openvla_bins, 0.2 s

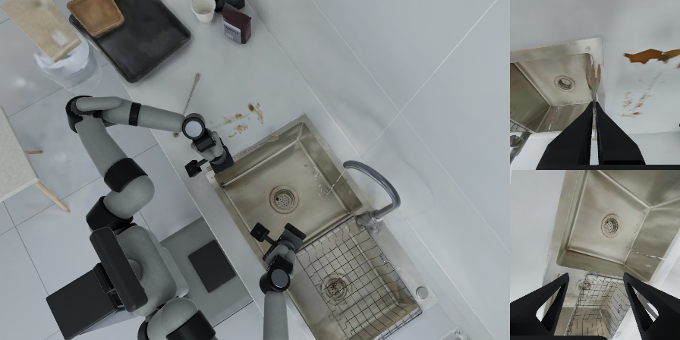R 88 225 1275, 3 -6 100, 57 -82 -7, 87. L -101 -31 1362, 17 16 97, -44 -87 22, 4. Camera 1567, 0 -26 -97

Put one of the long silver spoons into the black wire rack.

129 101 128 154 127 94 222 141 159 111 127 138 160 0
